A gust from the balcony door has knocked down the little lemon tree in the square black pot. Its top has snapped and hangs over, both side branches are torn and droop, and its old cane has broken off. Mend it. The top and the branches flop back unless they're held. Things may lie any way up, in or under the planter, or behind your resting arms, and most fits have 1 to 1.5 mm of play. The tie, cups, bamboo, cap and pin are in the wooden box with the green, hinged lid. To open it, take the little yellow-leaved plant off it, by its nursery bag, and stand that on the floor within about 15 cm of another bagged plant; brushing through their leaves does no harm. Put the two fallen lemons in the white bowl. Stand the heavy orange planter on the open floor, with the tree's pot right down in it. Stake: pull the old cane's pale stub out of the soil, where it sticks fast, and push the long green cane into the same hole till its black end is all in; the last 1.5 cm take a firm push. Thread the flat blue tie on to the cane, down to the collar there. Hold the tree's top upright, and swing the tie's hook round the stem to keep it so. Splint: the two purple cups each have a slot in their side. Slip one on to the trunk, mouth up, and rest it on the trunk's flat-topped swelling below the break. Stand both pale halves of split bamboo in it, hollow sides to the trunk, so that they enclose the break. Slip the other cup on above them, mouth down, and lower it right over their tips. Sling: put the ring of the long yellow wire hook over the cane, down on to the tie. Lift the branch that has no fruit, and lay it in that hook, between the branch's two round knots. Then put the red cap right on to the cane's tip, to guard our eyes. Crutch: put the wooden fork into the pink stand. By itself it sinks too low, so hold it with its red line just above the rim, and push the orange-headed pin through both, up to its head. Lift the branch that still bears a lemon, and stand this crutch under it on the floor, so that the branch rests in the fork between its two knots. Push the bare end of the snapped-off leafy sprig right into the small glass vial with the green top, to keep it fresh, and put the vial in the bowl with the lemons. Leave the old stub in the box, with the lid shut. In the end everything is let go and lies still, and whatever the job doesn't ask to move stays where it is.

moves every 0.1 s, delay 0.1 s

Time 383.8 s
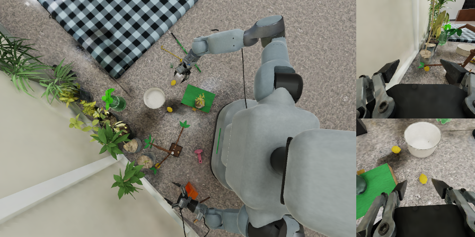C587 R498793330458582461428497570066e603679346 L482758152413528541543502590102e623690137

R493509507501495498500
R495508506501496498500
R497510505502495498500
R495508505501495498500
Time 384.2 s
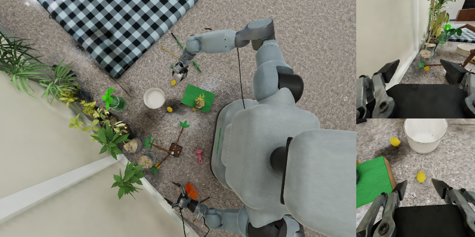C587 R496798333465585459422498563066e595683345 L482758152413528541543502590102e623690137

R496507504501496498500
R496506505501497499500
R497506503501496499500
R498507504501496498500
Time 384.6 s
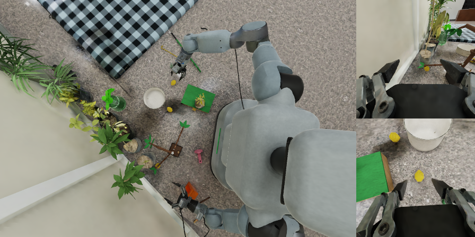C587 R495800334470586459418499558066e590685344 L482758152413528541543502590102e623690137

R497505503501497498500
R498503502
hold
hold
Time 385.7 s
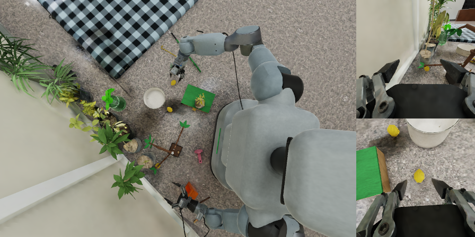C587 R493806333473587458416500554066e584689342 L482758152413528541543502590102e623690137

R496510498
R497505499
R498505499
R497506499
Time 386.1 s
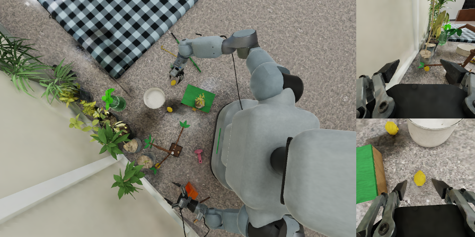C587 R492810331473586458416500554066e582692339 L482758152413528541543502590102e623690137

R498506497
R497506497
R497506498
R498505498
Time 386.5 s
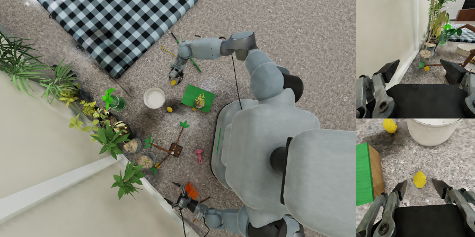C587 R491813330473586458416500554066e580693338 L482758152413528541543502590102e623690137

R499502500500500500494
R499501500500500500494
R499500500500500500488
R500500500500500500488
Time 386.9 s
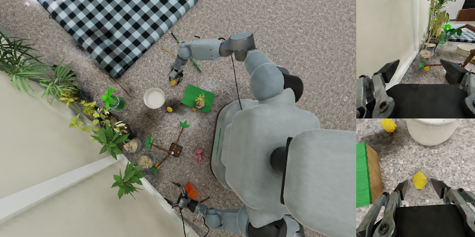C587 R491814330473586458416500554060e579694338 L482758152413528541543502590102e623690137

R500500500500500500488
R500500500500500500488
R500500500500500500488
R500500500500500500488
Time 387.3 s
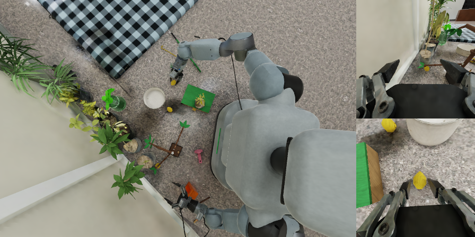C587 R491814330473586458416500554044e579694338 L482758152413528541543502590102e623690137

R500500500500500500488
R500500500500500500488
R500500500500500500488
R500500500500500500494
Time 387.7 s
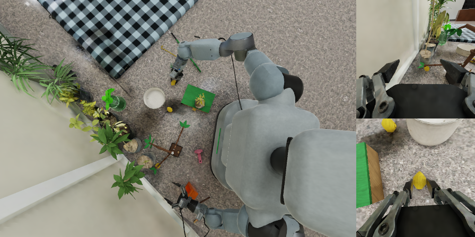C587 R491814330473586458416500554035e579694338 L482758152413528541543502590102e623690137

R500500500500500500494
R500500500500500500494
R500500500500500500504
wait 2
R499484500
R499468499
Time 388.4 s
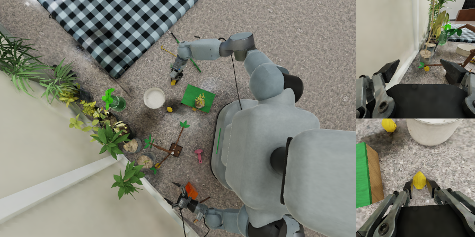C587 R491813329473587458416500554035e580693338 L482758152413528541543502590102e623690137

R494466497
R491473491
R483476481
R475475477
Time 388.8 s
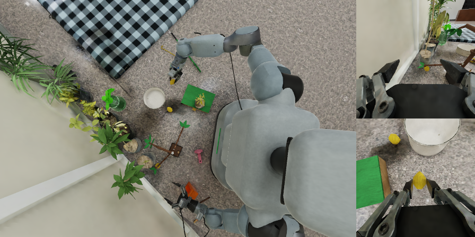C587 R489802327474587458416501554035e584689342 L482758152413528541543502590102e623690137

R471476474
R472479475
R475481475500500501500
R483487484
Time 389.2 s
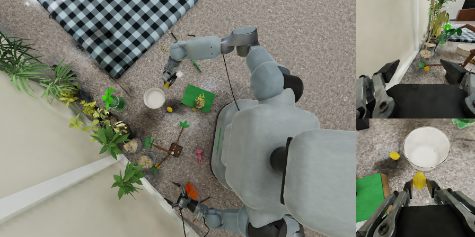C587 R479794318473587458416500555035e580690341 L482758152413528541543502590102e623690137

R482491482
R478493479
R472491472
R482493483
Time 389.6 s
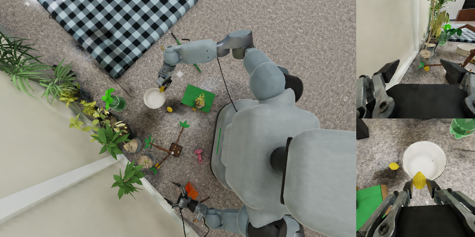C587 R470790310473587458416500555035e576692339 L482758152413528541543502590102e623690137

R482498483
R478502480
R473502472499501500500
R483501484
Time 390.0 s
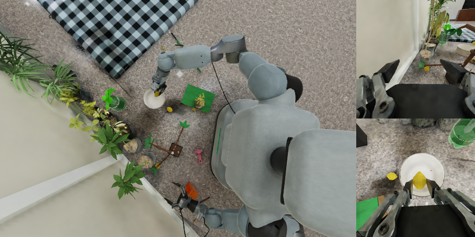C587 R462790301473587458416500555035e569696335 L482758152413528541543502590102e623690137

R484504486
R481508485
R482512482
R487516490
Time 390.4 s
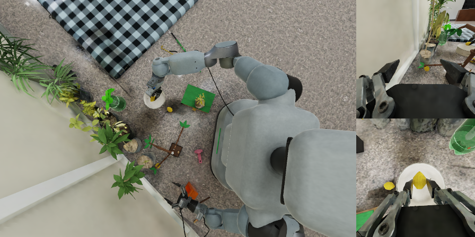C587 R455792294472586458416500555035e562699330 L482758152413528541543502590102e623690137

R494525497
R497528499
R500525501
R500520502
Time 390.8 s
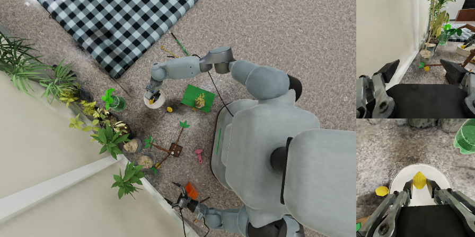C587 R452801292472586458416500555035e557701324 L482758152413528541543502590102e623690137

R499517502
R500515501
R500511501
R500509501
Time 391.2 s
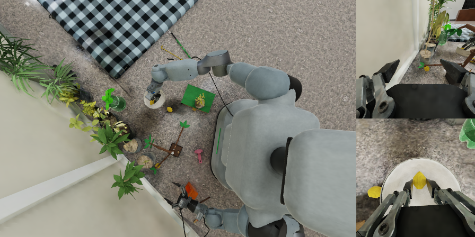C587 R452808292473586458417500555035e554702321 L482758152413528541543502590102e623690137

R499508501
R499507501
R499504501
R499505501
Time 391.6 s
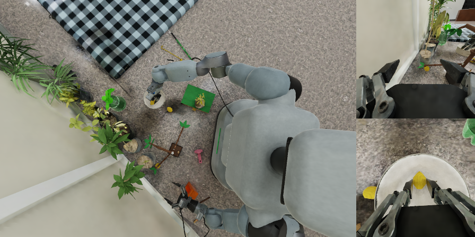C587 R452811292473586458417500555035e553703320 L482758152413528541543502590102e623690137

R499506500
R500504500500500500516
R500501501500500500516
R499500501500500501512
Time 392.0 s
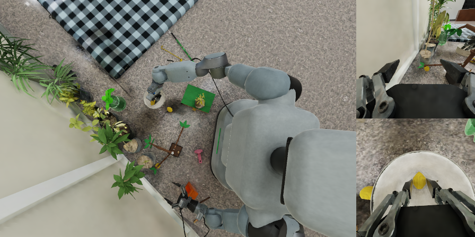C587 R452813292473587458417500555042e552703319 L482758152413528541543502590102e623690137

hold
hold
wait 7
R504485507
R509470514
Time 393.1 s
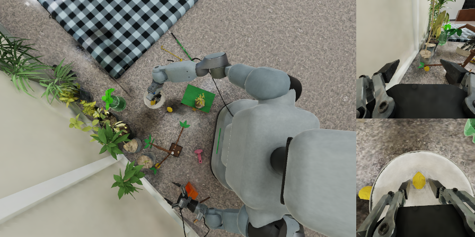C587 R452812292472586458417500555049e553703320 L482758152413528541543502590102e623690137

R506474511501499500500
R502484501501498501500
R502490494502496501500
R504492496503494500500
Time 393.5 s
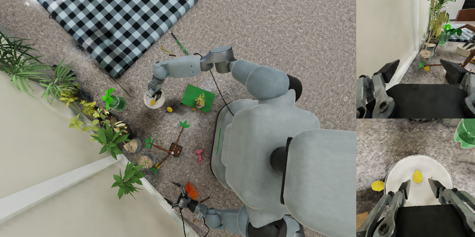C587 R454803296472587459416498554049e558701325 L482758152413528541543502590102e623690137

R503489488505490500517
R501485485508487501517
R499482480509484502512
R499482479509483502500
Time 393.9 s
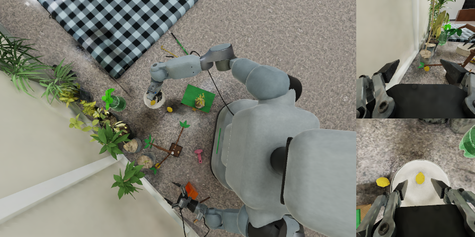C587 R455798292477590463409493540064e557699328 L482758152413528541543502590102e623690137

R500482479509483502500
R500482481509483502500
R502484481509483502500
R502485482509483502500
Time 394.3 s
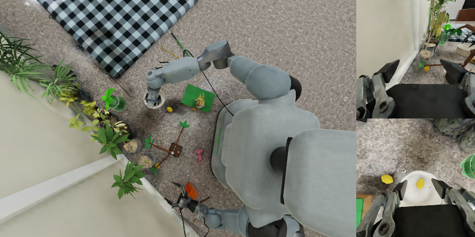C587 R456792285482594471402487516066e553696329 L482758152413528541543502590102e623690137

R505488483509483502500
R506489485509483502500
R509493486509483502500
R510495488509483502500
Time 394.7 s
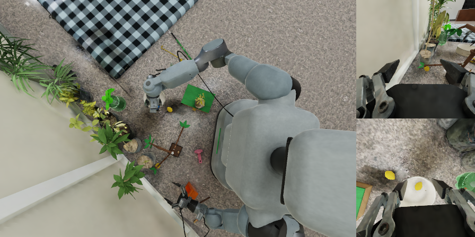C587 R457787279485597480402483490066e549693330 L482758152413528541543502590102e623690137

R514499490510483501500
R515501492510484502500
R518505494509484502500
R521507496509483501500
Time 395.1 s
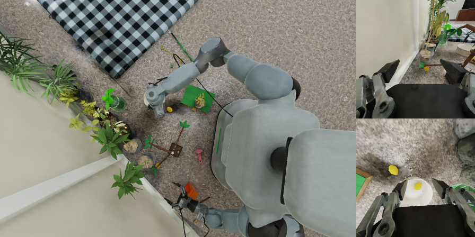C587 R462787276486599490408483465066e547692331 L482758152413528541543502590102e623690137

R524510499510483501500
R525512499509483501500
R527515500509483501500
R528516501510484501500e502495505
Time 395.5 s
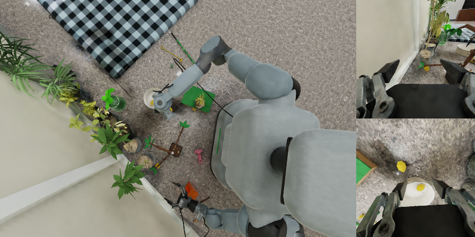C587 R471791276484599501419487442066e548691332 L482758152413528541543502590102e623690137

R527515499508485501500e500496505
R521512500507487501500
R517509501506490501500
R511506499503494500500
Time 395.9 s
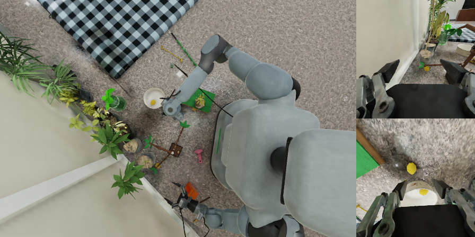C587 R480796277481598509433493426066e549690334 L482758152413528541543502590102e623690137

R510505500503495500500
R508505502503495500500
R510506500503495500500
R508505501503495500500
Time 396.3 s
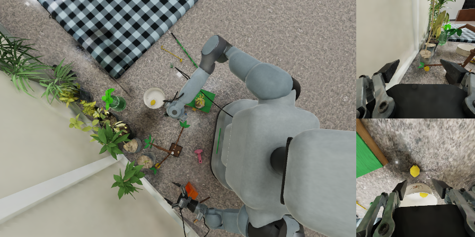C587 R483798277480597511439496421066e550690334 L482758152413528541543502590102e623690137

R509505500503496500500
R508504501503496500500
R509504500502496500500
R506503500501497500500
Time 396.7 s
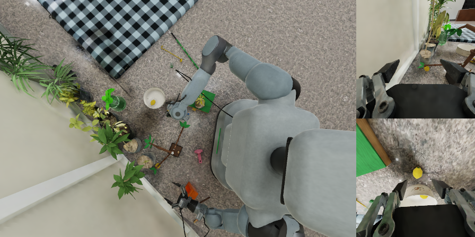C587 R486800277478597514443499418066e550690334 L482758152413528541543502590102e623690137

R503502500
hold
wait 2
R498511501
R497520502501501500500
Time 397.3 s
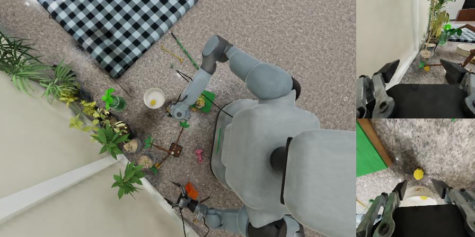C587 R486801277478597513445499417066e550690334 L482758152413528541543502590102e623690137

R499522505
R499518504500502499500
R498514504
R499508502
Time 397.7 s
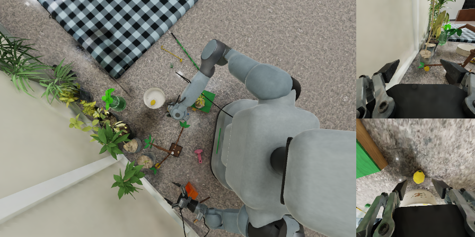C587 R485808278478597514444500417066e550693331 L482758152413528541543502590102e623690137

R499506501
R499507500
R499508501
R500508502
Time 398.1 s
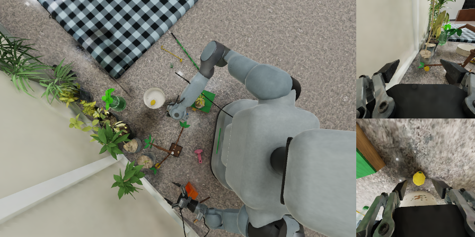C587 R484811279479597514443500418066e549694330 L482758152413528541543502590102e623690137

R500508502
R500508501
R500505500501500500494
R501502500501500500494
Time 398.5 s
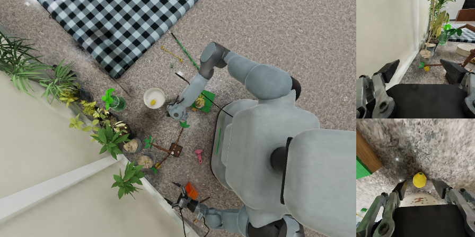C587 R484813279479597514443500418065e549694329 L482758152413528541543502590102e623690137

R501501500500500500488
R501501501500501500488
R501501501500501500488
R501500501500500500488
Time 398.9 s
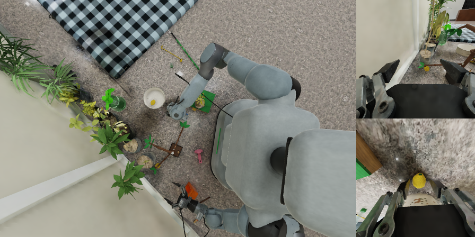C587 R484814279479597514443500418052e549695328 L482758152413528541543502590102e623690137

R500500501500500500488
R500500501500500500488
R500500501500500500488
R500500501500500500488
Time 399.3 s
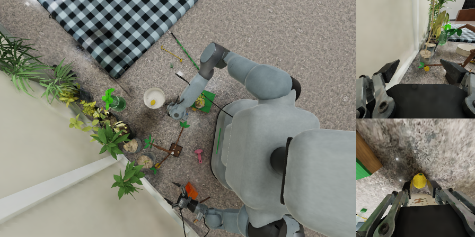C587 R484814279479597514443500418037e549695329 L482758152413528541543502590102e623690137

R500500501500500500488
R500500501500500500494
R500500500501500500494
R500500500501501500494
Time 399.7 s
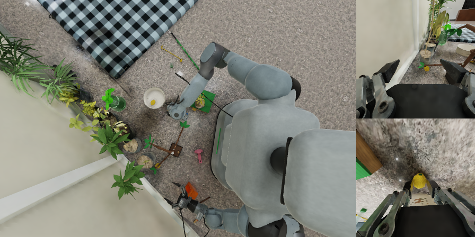C587 R484814279478597514443500418036e549695329 L482758152413528541543502590102e623690137

R500500499500501500504
hold
hold
R499481500
R499461501
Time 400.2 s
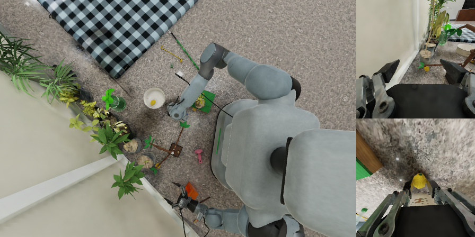C587 R485813279479597515443501418036e549694329 L482758152413528541543502590102e623690137

R487451505499503500500
R480451508498505500500
R469457518498509500500
R465464524498513500500
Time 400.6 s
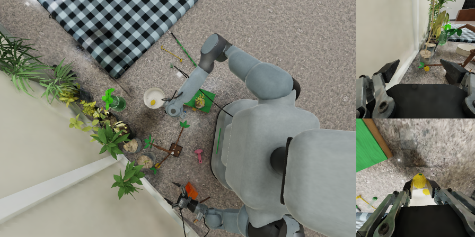C587 R481796283482597515438501422036e548688335 L482758152413528541543502590102e623690137

R464475526498514500500
R468485525498514499500
R470489524499513499500
R481493514499507500500
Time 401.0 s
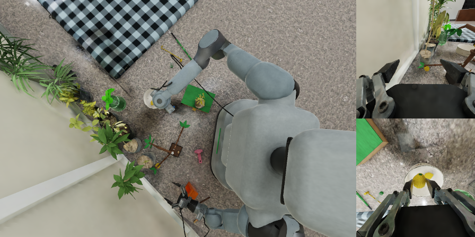C587 R468787293487598515424500435036e545684336 L482758152413528541543502590102e623690137

R482495514499507499500
R479497517498511498500e485493496
R473501520499512499500e482494493
R476508520500510500500
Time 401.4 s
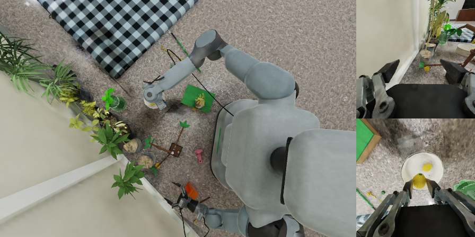C587 R460785299490599514416500445036e540683334 L482758152413528541543502590102e623690137

R484520514499508499500
R486526512499507499500
R492532508500504499500
R498533504
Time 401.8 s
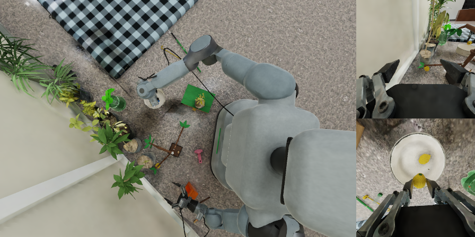C587 R453793304492599514411499454036e535685329 L482758152413528541543502590102e623690137

R502530503
R502518502
R502514501
R501515500
